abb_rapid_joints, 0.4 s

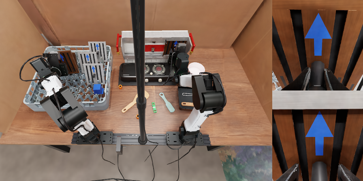R joints 6 96 44 44 6 2, 488 -215 231, 99 1 -10, 1 -100 0, 42. L joints 40 81 54 -7 32 17, 366 444 230, 88 4 -47, 8 -100 5, 16. Camera -196 12 880, 52 1 -86, 1 -100 -1
T_ROB_R: MoveAbsJ [6.1,96.3,43.9,43.8,5.6,2.0], vmax, fine, tool0;
T_ROB_R: g_MoveTo 41.6;
T_ROB_L: MoveAbsJ [40.0,80.5,53.8,-7.3,32.0,17.0], vmax, fine, tool0;
T_ROB_L: g_MoveTo 16.3;

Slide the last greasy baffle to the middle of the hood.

T_ROB_R: MoveAbsJ [10.5,96.7,44.6,43.2,9.8,2.9], vmax, fine, tool0;
T_ROB_R: g_MoveTo 41.8;
T_ROB_L: MoveAbsJ [46.3,88.9,62.2,-6.5,38.7,25.1], vmax, fine, tool0;
T_ROB_L: g_MoveTo 0.0;
